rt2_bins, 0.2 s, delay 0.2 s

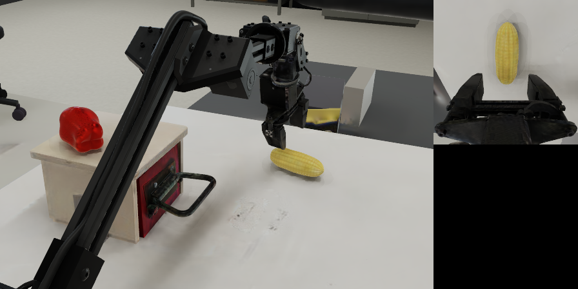R 522 -7 75, 28 1 -96, -94 21 -27, 56. Camera -162 -201 399, 81 37 -45, 41 -91 0

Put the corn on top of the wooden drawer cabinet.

0 128 128 128 128 128 128 2
